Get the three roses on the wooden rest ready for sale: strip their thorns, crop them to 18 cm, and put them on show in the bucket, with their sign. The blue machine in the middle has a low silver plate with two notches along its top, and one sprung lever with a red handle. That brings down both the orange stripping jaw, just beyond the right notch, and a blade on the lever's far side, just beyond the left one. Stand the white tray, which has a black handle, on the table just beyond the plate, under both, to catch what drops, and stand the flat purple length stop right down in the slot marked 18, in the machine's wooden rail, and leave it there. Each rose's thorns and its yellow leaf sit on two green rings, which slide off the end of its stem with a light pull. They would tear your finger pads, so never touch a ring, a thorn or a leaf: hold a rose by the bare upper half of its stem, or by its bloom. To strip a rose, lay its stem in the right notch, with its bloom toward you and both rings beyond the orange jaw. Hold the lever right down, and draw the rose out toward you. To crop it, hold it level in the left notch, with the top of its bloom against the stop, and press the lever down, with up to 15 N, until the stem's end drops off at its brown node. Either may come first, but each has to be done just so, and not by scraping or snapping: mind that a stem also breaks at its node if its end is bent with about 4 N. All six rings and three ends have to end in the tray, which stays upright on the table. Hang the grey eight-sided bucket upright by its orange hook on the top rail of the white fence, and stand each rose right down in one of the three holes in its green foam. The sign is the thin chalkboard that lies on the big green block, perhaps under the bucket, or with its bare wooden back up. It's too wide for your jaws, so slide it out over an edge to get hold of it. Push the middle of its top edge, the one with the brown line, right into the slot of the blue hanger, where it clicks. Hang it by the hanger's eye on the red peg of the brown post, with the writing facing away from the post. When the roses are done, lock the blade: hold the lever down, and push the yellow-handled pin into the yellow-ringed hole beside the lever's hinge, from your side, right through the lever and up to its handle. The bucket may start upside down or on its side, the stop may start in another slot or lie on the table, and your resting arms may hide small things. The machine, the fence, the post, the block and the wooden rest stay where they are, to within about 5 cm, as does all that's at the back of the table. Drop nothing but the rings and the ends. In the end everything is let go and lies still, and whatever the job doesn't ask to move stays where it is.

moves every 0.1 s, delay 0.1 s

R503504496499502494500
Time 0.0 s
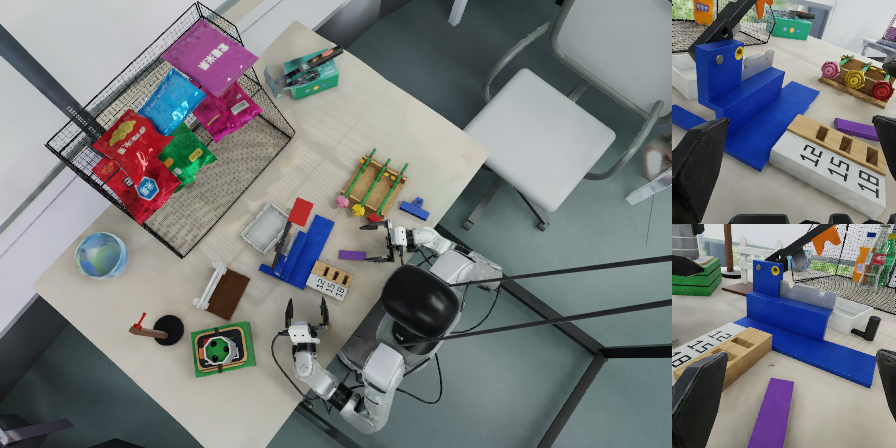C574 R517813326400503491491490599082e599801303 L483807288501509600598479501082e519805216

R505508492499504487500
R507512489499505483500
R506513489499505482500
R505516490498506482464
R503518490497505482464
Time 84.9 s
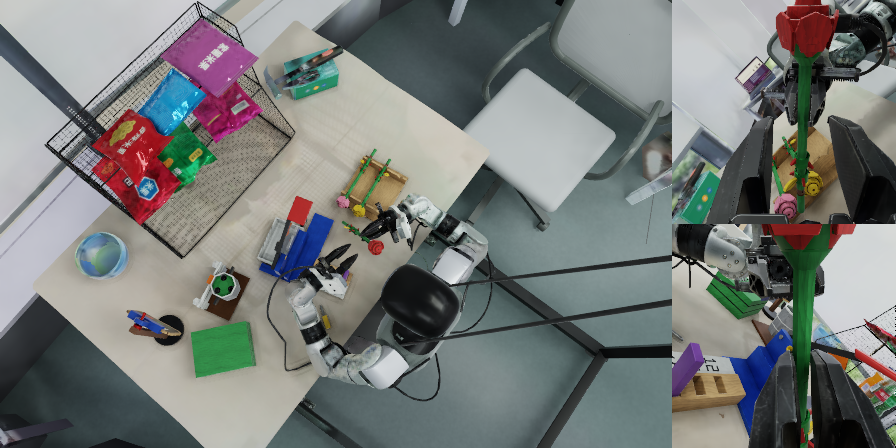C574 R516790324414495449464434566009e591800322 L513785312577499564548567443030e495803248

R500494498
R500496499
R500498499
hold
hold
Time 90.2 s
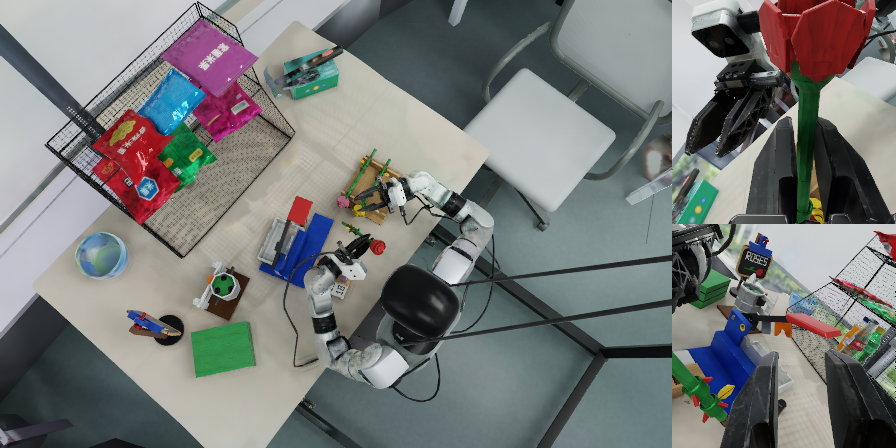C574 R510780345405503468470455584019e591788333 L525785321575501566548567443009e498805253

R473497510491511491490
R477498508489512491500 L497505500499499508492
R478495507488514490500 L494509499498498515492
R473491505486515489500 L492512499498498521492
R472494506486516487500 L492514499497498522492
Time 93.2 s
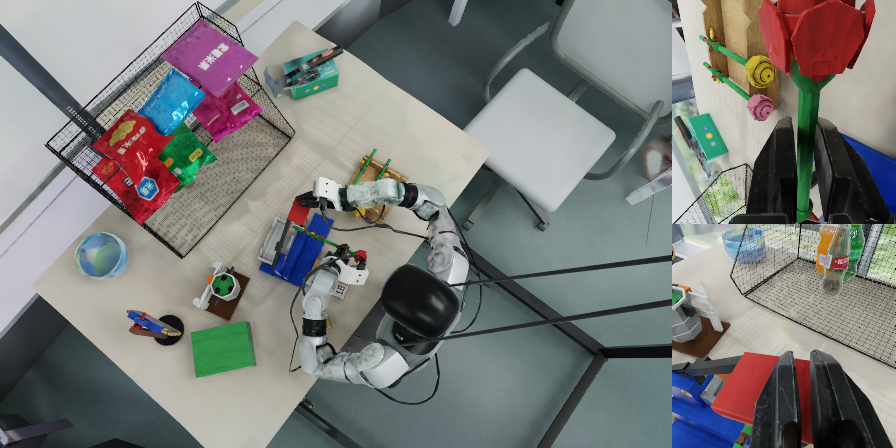C574 R475782347406534504505500600009e560781344 L508811320528568568472574438009e488796250

L494501500
L496500500
L497500500
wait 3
L490501504500498502492
L480502508500495504492
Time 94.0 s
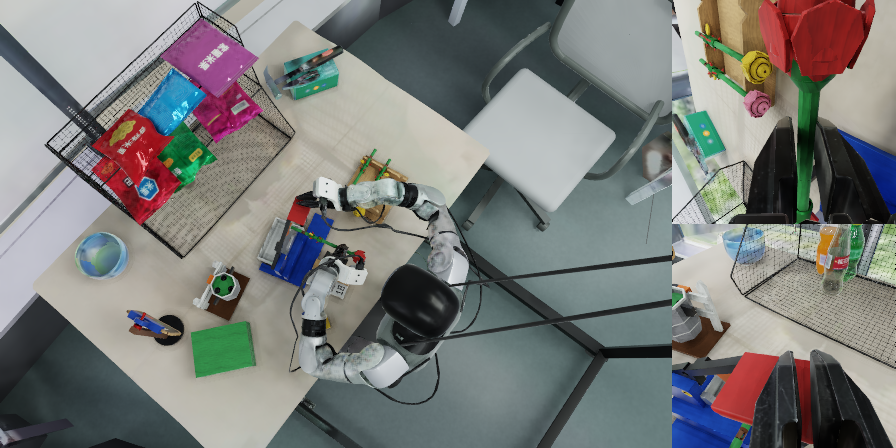C574 R475782347406534504505500600009e560781344 L506811321526568568472573437009e487794250

L469502512499496504492
L464502514498497503492
L461502514497499502492
L462504513496500500492
L478504508497501499492
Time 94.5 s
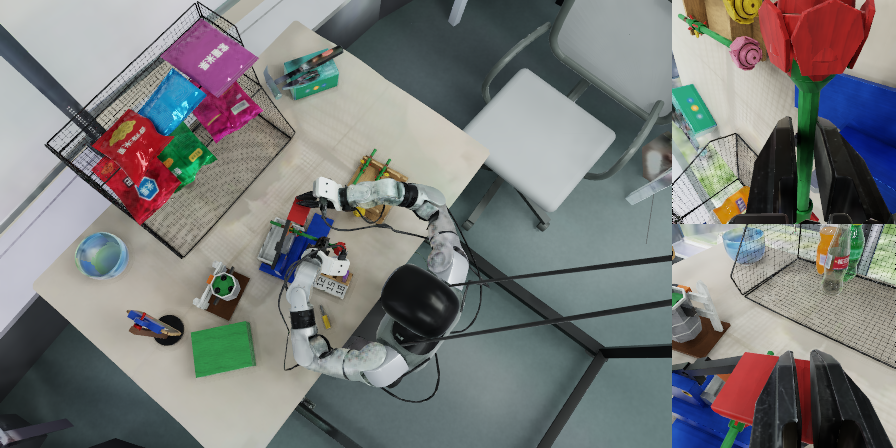C574 R475782347406534504505500600009e560781344 L490811327517572567470569434009e485789255

R498507492 L485510506497501498492
R495513485 L487514506498501499492
R498526491 L488515506
R503536504 L493516502
R505531510 L499511500
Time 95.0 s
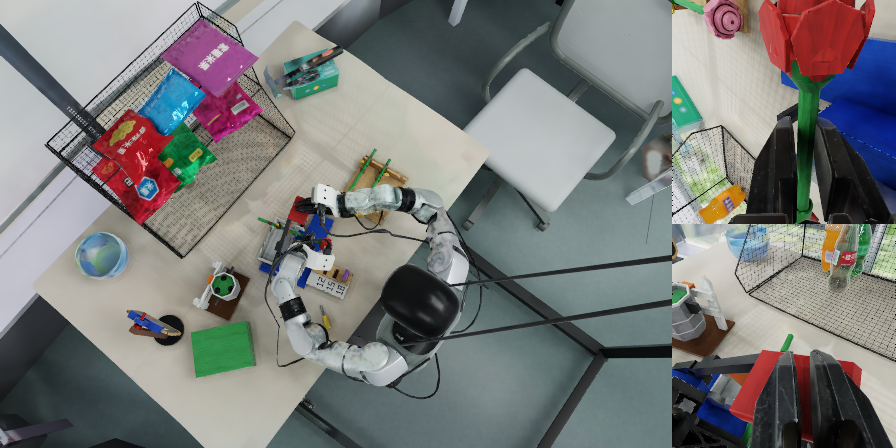C574 R474789345406534504505500600009e560785343 L483817329518574565471567432009e484784260

R504531510 L502508501
R504531508 L502507501
R504533508 L502507501
R502522504 L503505501
R502519501 L503504500
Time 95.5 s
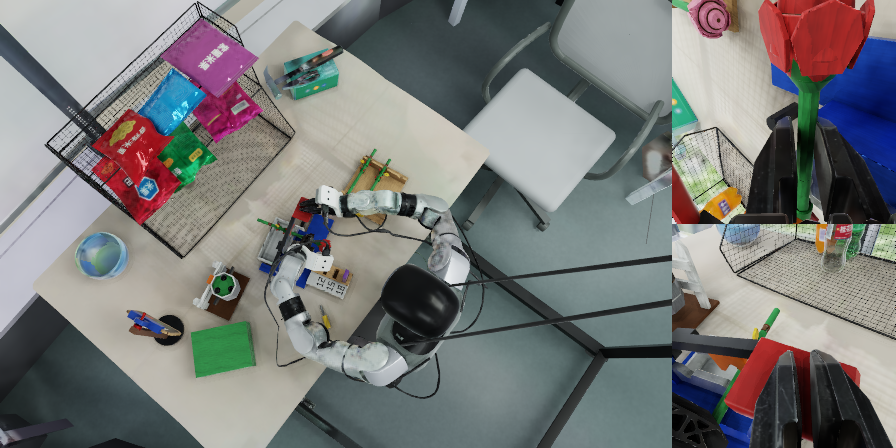C574 R476800349406533505505500600009e564789341 L483819329518573565470568433009e484785261

R502519500 L502502500
R502521499 L502502500
R502519498 L502502500
R502516498 L502501500
R502515497
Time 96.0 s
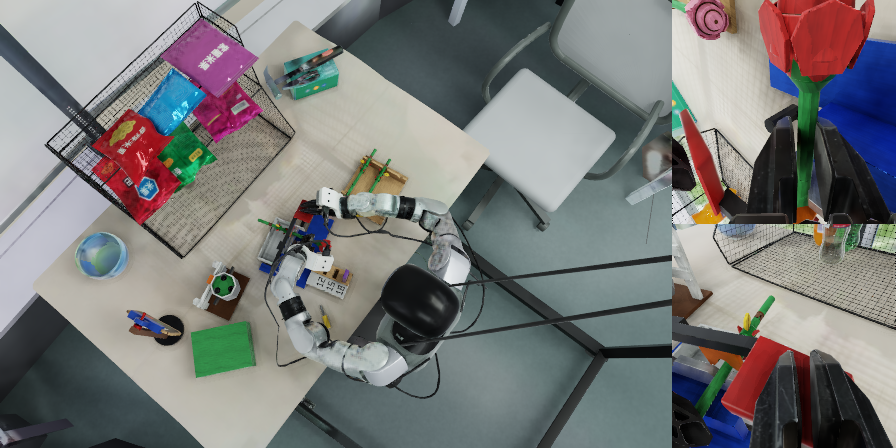C574 R476805350406533506506499600009e565792339 L483820329518573565470568433009e484785261

R502515497
R502514497
R502514497
R502511497
R502508497
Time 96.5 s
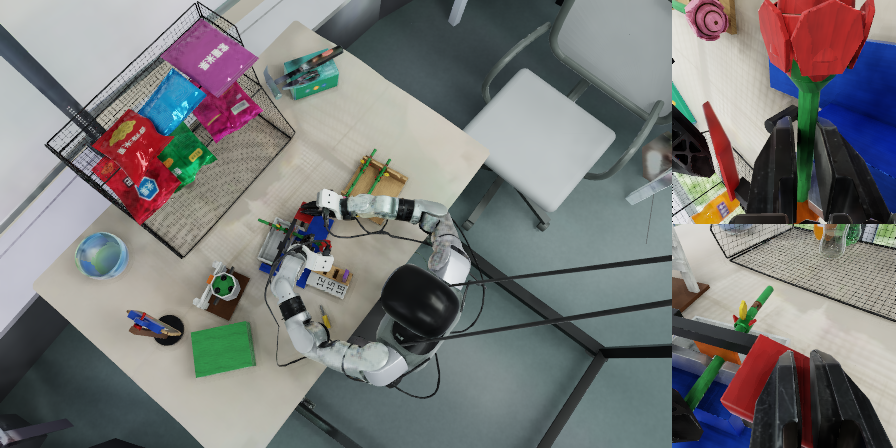C574 R476809350406532506506499600009e565793338 L484820329519574565471567432009e484785261

R502507496
R502507496
R502506496
R502506496
R502505497
R502505497
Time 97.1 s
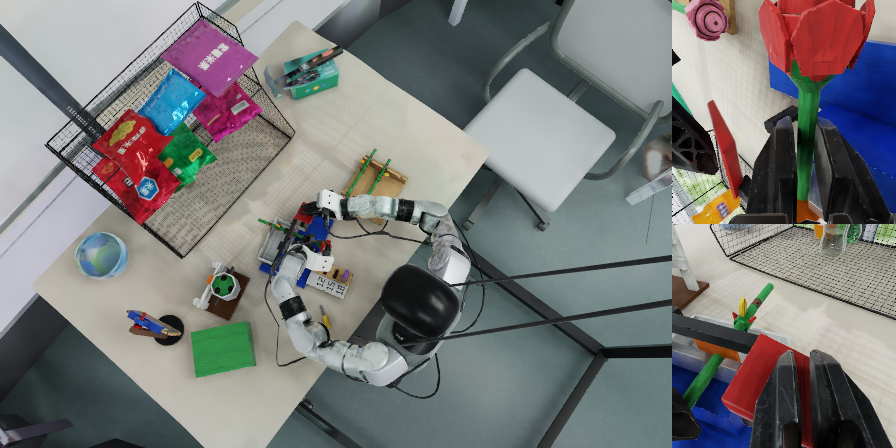C574 R476809350406532506506499600009e565793338 L484820329519574565470567432009e484785261

R501504497
R501504498
R501504498
R501505498 L505500498498500500492
R501506498 L510501495
R501506498 L514500494
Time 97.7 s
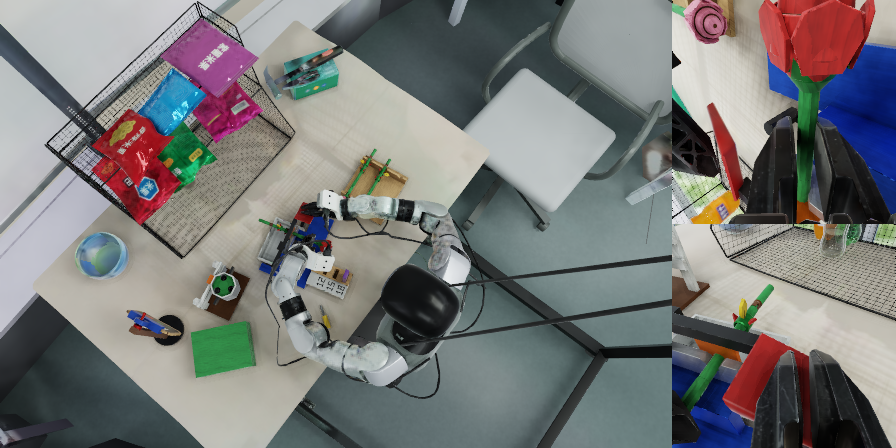C574 R476809350405532506506499600008e565793338 L485820329518575564470566431009e485786260

R501505498 L516500493499500500492
R501506498 L519499491
R501505498 L521499490
R501506498 L523498489499500501493
R501505498 L522498489
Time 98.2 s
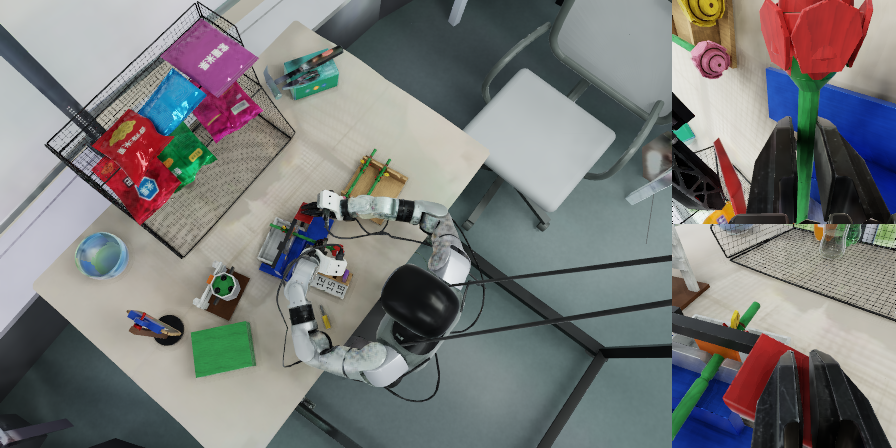C574 R476809350405532506506499600008e565793338 L494820325519576562469565430009e486791255

R501506498 L522498489
R501506498 L521497490
R501505498 L521498490500498501493
R501506498 L521498491
R501506499 L522498490500499502493
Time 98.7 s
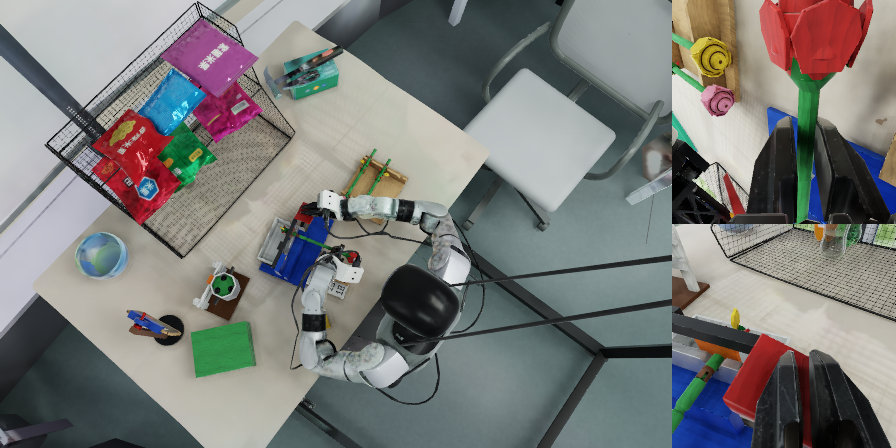C574 R476809350405532506506499600008e565793338 L505820320519577561469564429009e489796251

R501505498 L522498490
R501506498 L513498494
R501506498 L505498498
R501491498 L500499500
R500475497 L500499500
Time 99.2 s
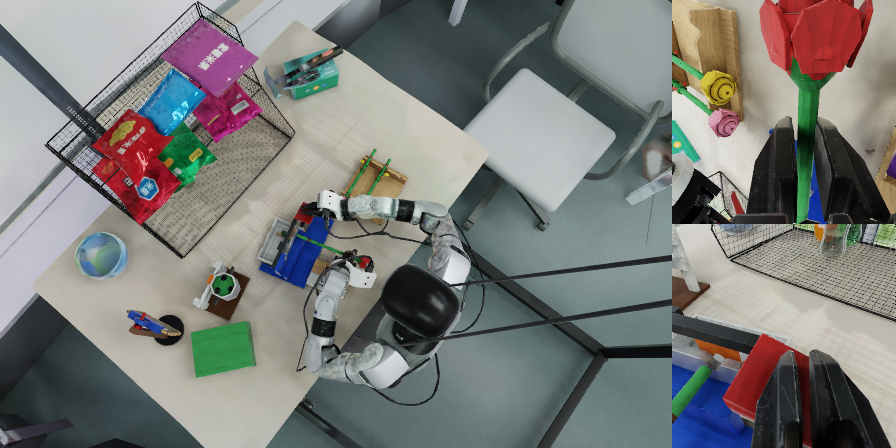C574 R476809350406532506505498600008e565792339 L511819317518577561468563429009e491799250

R500469497
R496457497499501503500 L498497501
R495452495499502504500 L496495501
R495457495500501503500 L496494502
R495458493 L492491504e492491502
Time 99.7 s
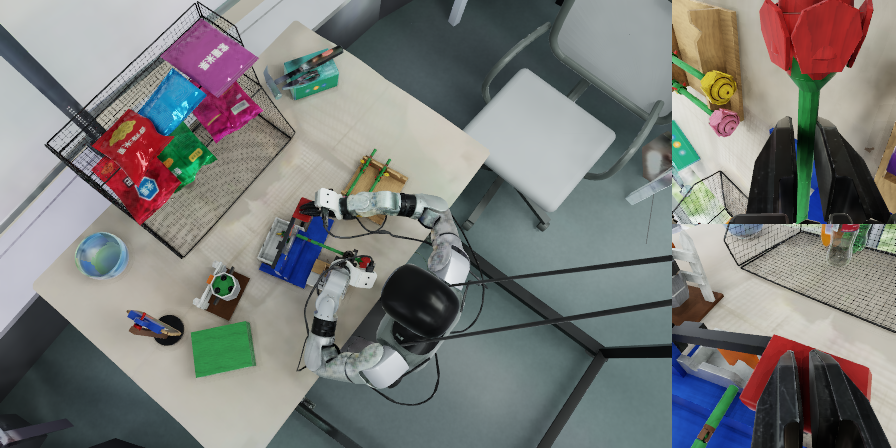C574 R475796346407536504504499600008e563787341 L511818317518578560468563429009e490798250

R494457492 L487489505e490487503
R494459492499502503500 L486491505
R497473497499502503500 L477496507
R498484501499502503500 L466497511
R498488503500502503500 L470498509
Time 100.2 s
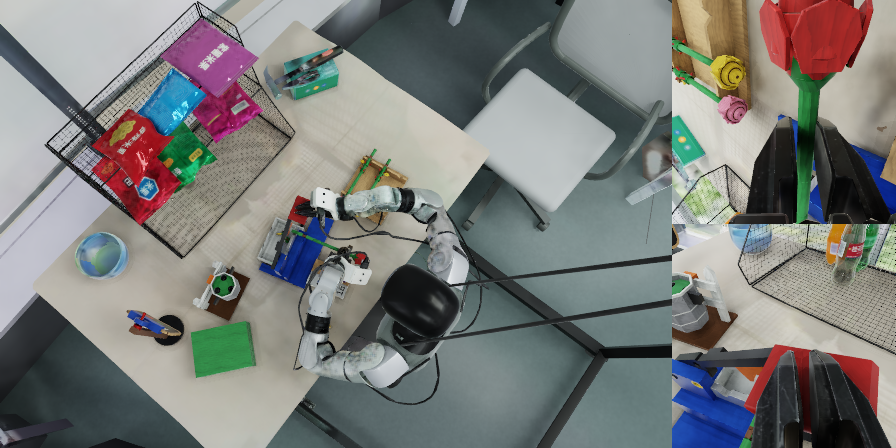C574 R474787342407537504504499600008e559783343 L504815320518578561467563429009e487794251

R498488504500502503500 L471499502
R498488504500501504500 L471499497
R498488504500501504500 L473497497
R498489504500501504500 L482497493
R499493504 L488498489
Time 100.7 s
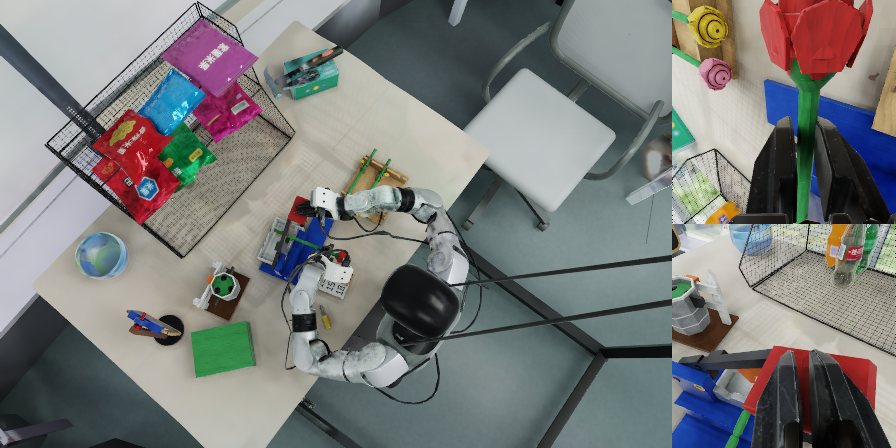C574 R474785342406535504504500600008e559783343 L495816319518578560468562429009e484790250

R500496503 L489498487
R500498502 L492498489
L494497493
L494498494
L495499494
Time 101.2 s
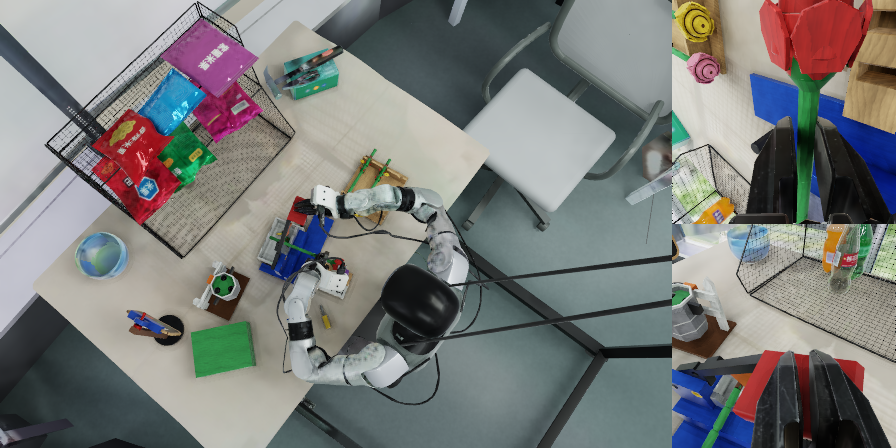C574 R473784343406534505505500600008e559783343 L493816315518578560468562429009e484790246

L494500493
L494500493
L494499494
L495498497
L496498499
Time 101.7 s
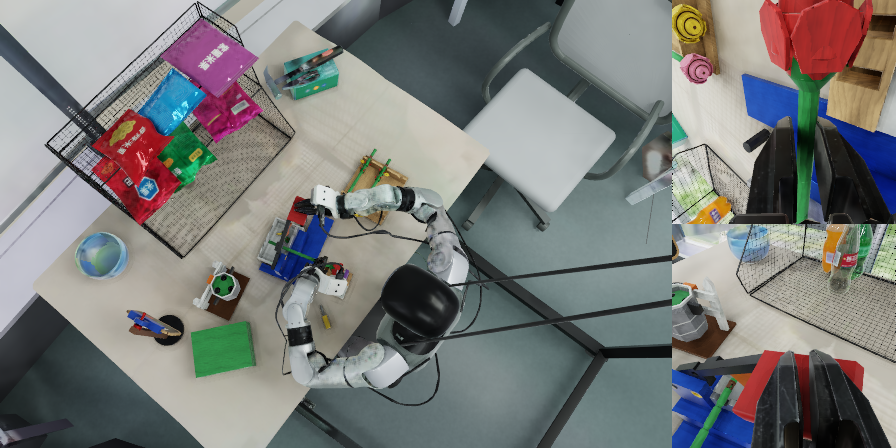C574 R473784343406534505505500600008e559782343 L492817312518578560468563429009e484790244

L496498500
L496498500
L496498500
L496498500
L497498500
L497499500
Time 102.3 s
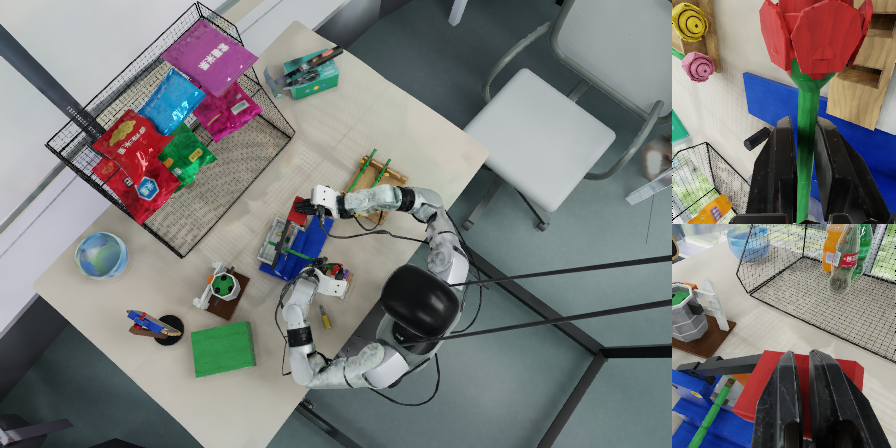C574 R473784343406534505505500600008e559782343 L492817312518577561468563429009e484790243

hold
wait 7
L502503499499500499492
L503505499499501498492
R502509503 L504507499
R504518507 L506508499499502498492
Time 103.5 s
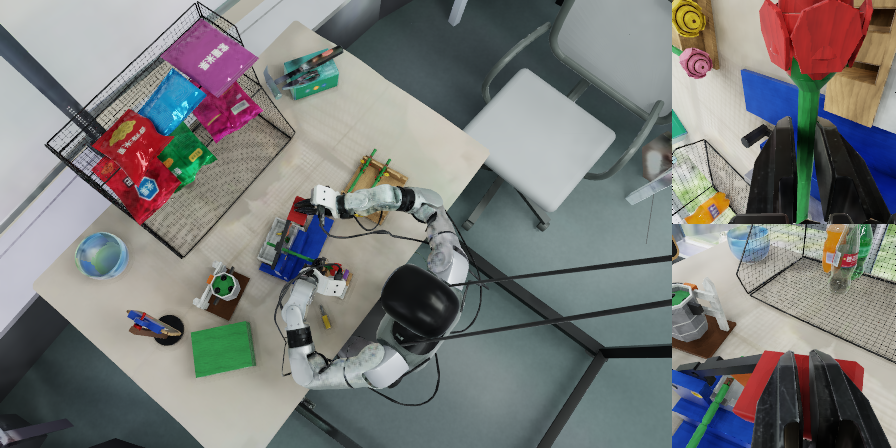C574 R473784343406533504504500600008e559783343 L491818312518577561470563429009e484790243

R505526511 L508507499
R505530511 L508505499
R504530510 L506503499
R504531508 L505502499
R503531507 L503502499
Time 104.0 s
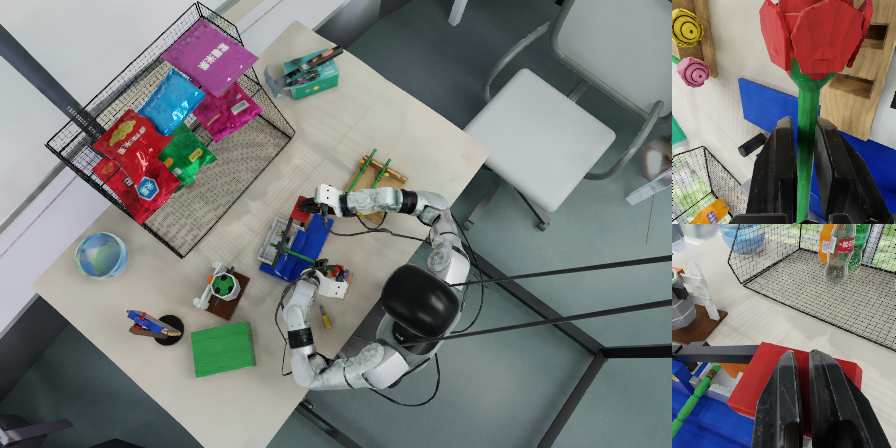C574 R475794348406533505505500600008e563787342 L493819311520577561469564429009e485791242

R502530504 L503502500
R502528502 L503502500
R502527500 L502500500
R502526499
R503525498499500495500
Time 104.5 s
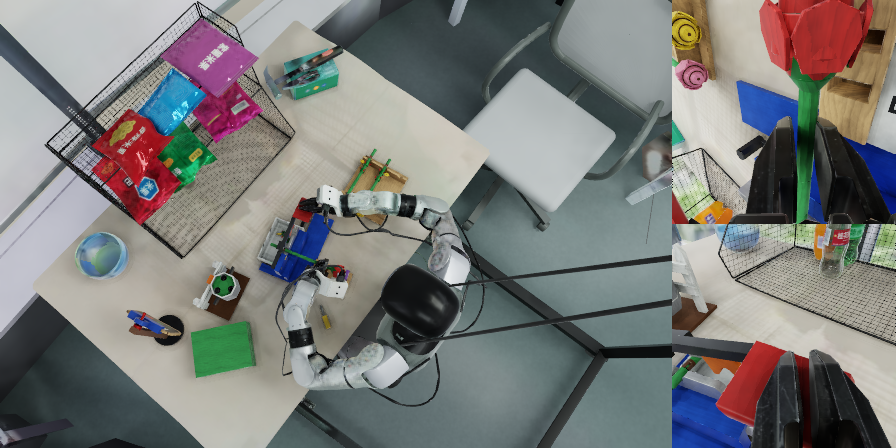C574 R475800350404528505505499600008e565790340 L493819311520577560469563429009e485791243

R505527497499500494500
R505527496498500493500
R505528496498499494500
R504526495498499494500
R504524495499499496500
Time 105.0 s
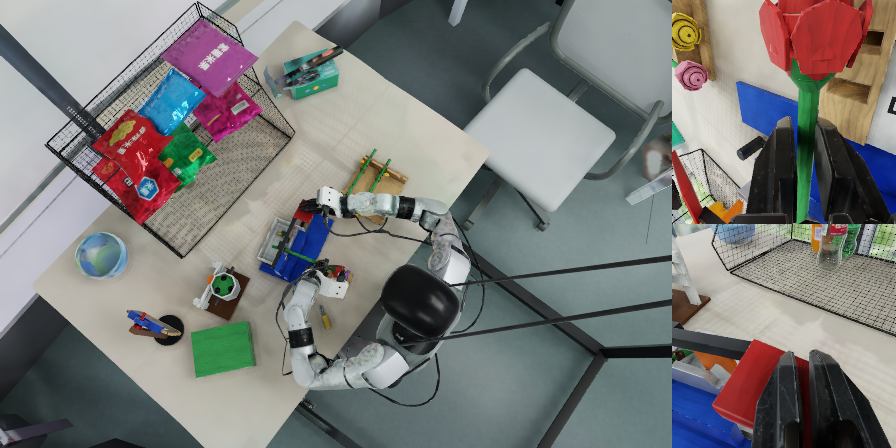C574 R476806351405531506506499600008e565792339 L493819311520578560469563429009e485791243

R503519495499499497500
R502513495
R501510495
R502508495
R502508495
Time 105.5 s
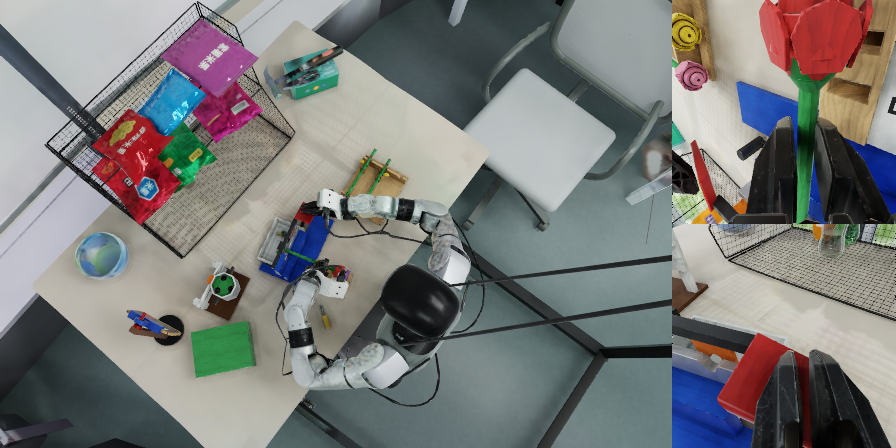C574 R476809350405532506506499600008e565793338 L493819311520578560469563429009e485791243

R502508495
R502508495
R501506495
R501506496
R501506496
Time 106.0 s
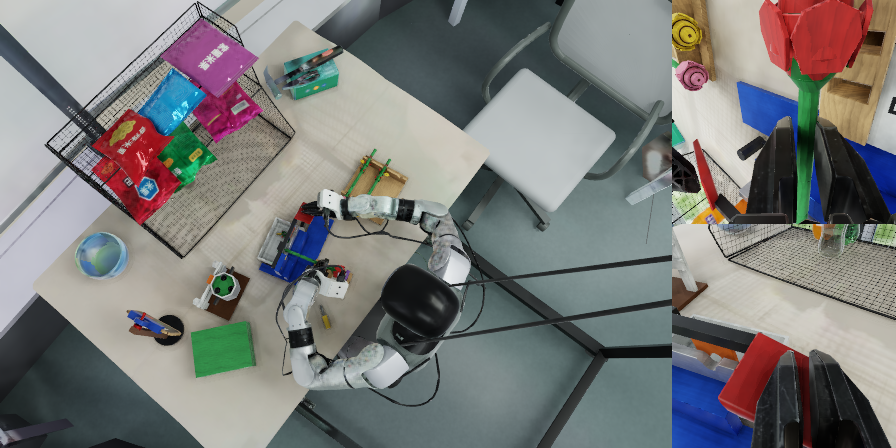C574 R476809350405532506506499600008e565792339 L493819311520577560469563429009e485791243

R501505496
R501505496
R501490496
R500475495 L499500500
R500464495 L499499500
R497453496 L499496500
R495451494 L498493500
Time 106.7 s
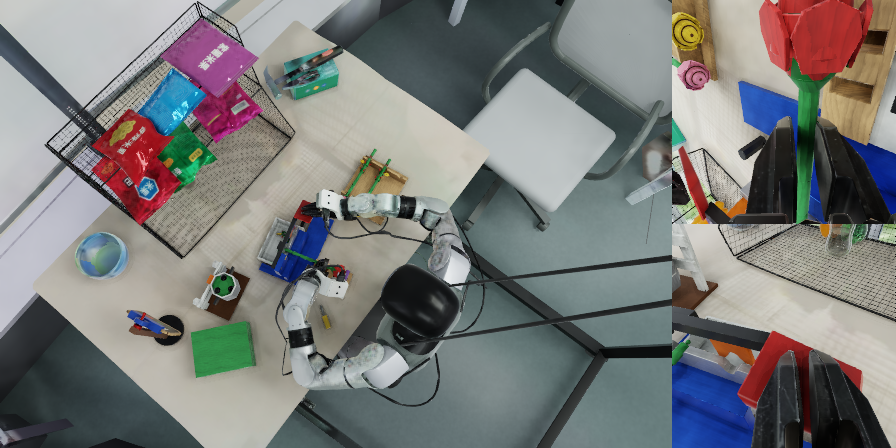C574 R476801347407535504504499600008e564789341 L493819311521577560469563429009e484790243

R495454492 L498490501499500499492
R499451500 L501479500498500493492
R502447508 L504470498495499487492
R503460510 L512465495497498482492
R502478507499502502500 L518465493499497480492
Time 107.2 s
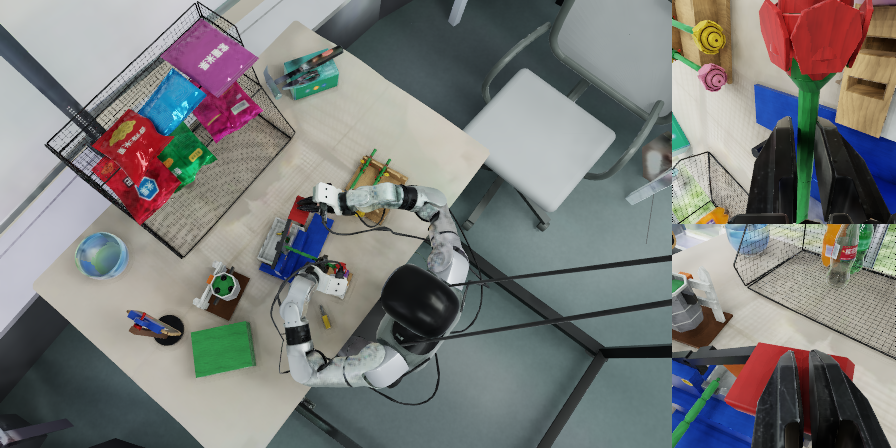C574 R475783346407536503503499600008e561781344 L495809311530576557476564427009e483788244

R501490506499502502500 L517472493501497485492
R500489507500502503500 L514475494504494486492
R499489506500502503500 L512476493505490485492
R499489506500502503500 L506478494508485485492e503500476
R499490504500502503500 L501480496509483487492e504500475
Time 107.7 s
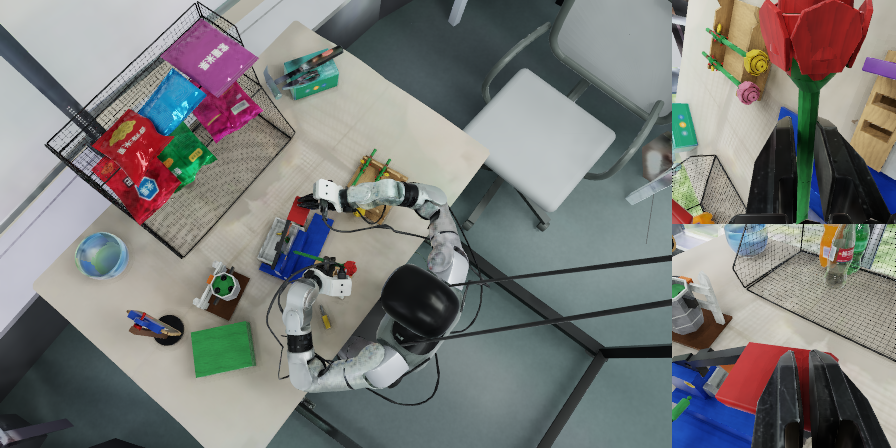C574 R476783347407536504504499600008e561780345 L502798308541564565501571429009e483788239

R499493503 L495484497508481489492
R499496502 L493484498509481489492
R500498500 L487485498509481489492
L483485498509481489492
L477484498509481490492
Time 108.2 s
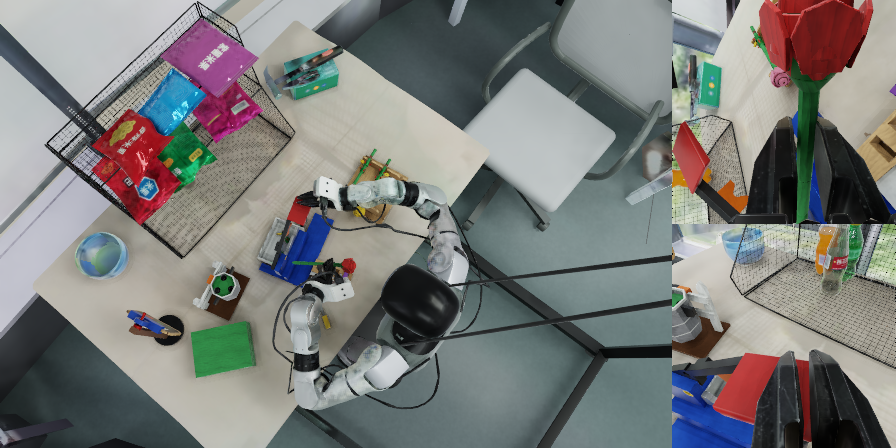C574 R475781347406534505505500600008e560779345 L500792308531548582532576443009e486789230

L473485498508480490492
L468485499508480490492
L464486499508480490492
L459486499508480489492
L456487499508480489492
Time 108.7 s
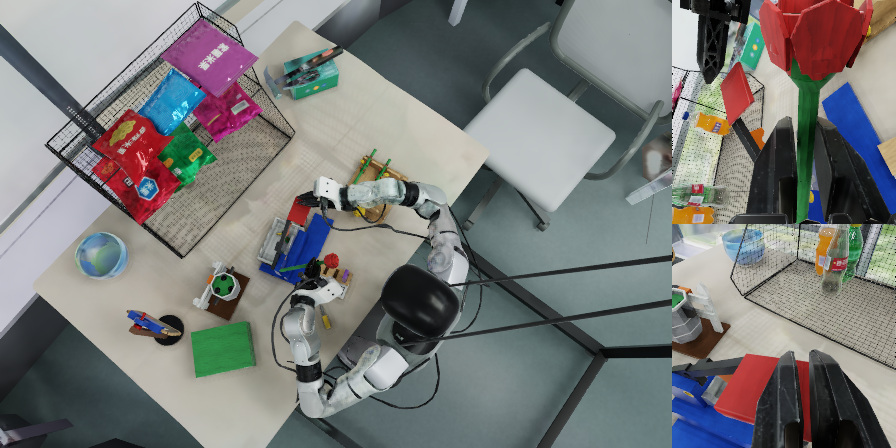C574 R475781347406534505505499600008e560779345 L487786308513534593558574465009e489791226

L469492499505486492492
L469493499504486493492
L464492499505485492492
L470493499504487493492
L469492499505486493492
